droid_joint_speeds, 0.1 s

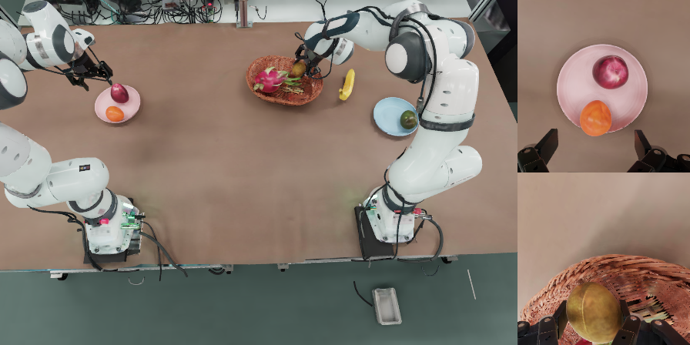R joints 12 34 10 -109 39 155 41, 624 -235 68, 12 43 -89, -80 -49 -35, 58. L joints 11 -2 -5 -138 -4 136 -4, 472 581 174, -3 -5 -100, 27 -96 4, 85. Camera -301 -8 1137, 37 -2 -93, -4 -100 1

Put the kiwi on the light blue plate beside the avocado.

[0.02, -0.29, -0.10, -0.14, -0.05, -0.17, 0.05, 0.79, 0.00, 0.00, 0.00, 0.00, 0.00, 0.00, 0.00, 0.00]
